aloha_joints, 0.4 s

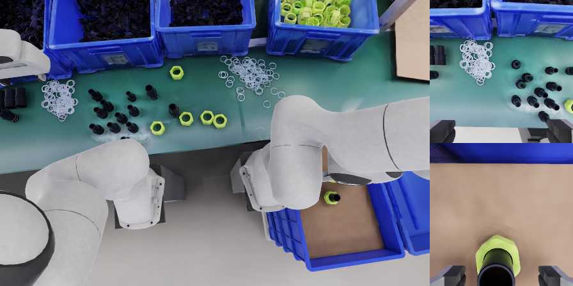R joints -102 35 1 -163 2 198 -58, -55 -521 -48, 0 0 -100, 1 -100 0, 64. L joints 15 -38 19 -157 14 121 67, 279 424 303, 0 0 -100, 2 -100 0, 78. Camera -81 -36 865, 22 -3 -97, -12 -99 0
[0.265, -0.655, 0.338, -2.744, 0.240, 2.103, 1.173, 1.00, -1.773, 0.613, 0.020, -2.844, 0.040, 3.455, -1.018, 0.82]

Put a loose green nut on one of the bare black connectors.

[0.265, -0.655, 0.338, -2.744, 0.240, 2.103, 1.173, 1.00, -1.773, 0.519, 0.021, -2.884, 0.044, 3.401, -1.019, 0.94]
